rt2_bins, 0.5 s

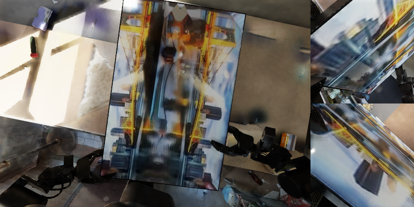R 259 -224 163, -1 86 -50, 76 -32 -57, 95. L -30 163 154, 32 -82 -48, -58 -57 58, 94. Camera 285 99 785, 2 -3 -100, 34 -94 3

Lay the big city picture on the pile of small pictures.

0 134 93 116 128 130 120 47 147 102 118 128 131 120 49
